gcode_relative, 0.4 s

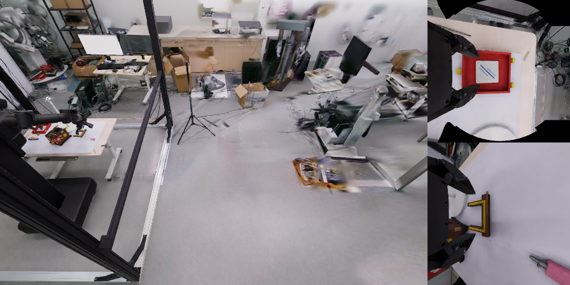R 461 -191 23, 4 49 -87, -100 8 0, 108. L 511 298 34, 27 1 -96, 5 -100 1, 83. Camera -1253 -1711 1713, 67 -1 -74, -2 -100 0

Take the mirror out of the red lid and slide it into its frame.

T1 G91 G1 X0.0 Y0.0 Z0.0 A0.0 B0.0 C0.0 S107.7
T2 G91 G1 X3.4 Y0.6 Z-13.1 A0.3 B0.3 C0.5 S83.2
